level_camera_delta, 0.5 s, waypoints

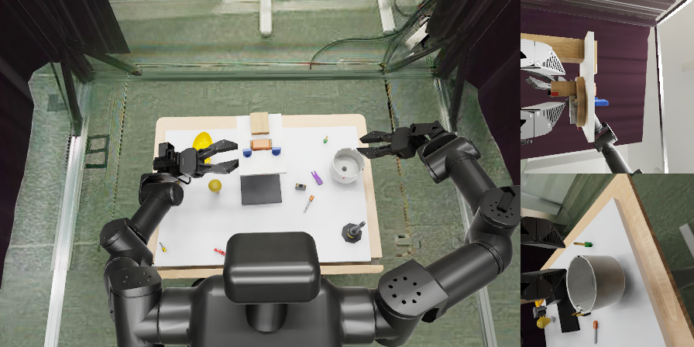R 344 1181 519, -66 71 25, -36 0 -93, 31. L -62 1060 437, 93 -36 6, 7 0 -100, 41. Camera 1334, 1 94 34, 100 -1 0

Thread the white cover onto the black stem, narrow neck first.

R497513503501498500501 L500504499499500501501
